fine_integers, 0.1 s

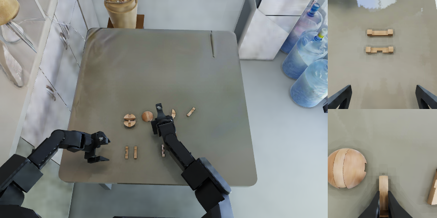R 594 -26 14, 61 19 -77, 31 -95 1, 10. L 417 201 68, 3 -64 -77, -100 -5 0, 81. Camera 78 -49 1154, 45 0 -89, 3 -100 1
59439,-2582,1363,-28288,-4469,-10301,984,41690,20106,6751,18712,-17758,6803,8084

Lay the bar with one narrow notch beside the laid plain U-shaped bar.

59649,-2685,2605,-28322,-4352,-10379,210,41692,20099,6754,18708,-17760,6802,8160
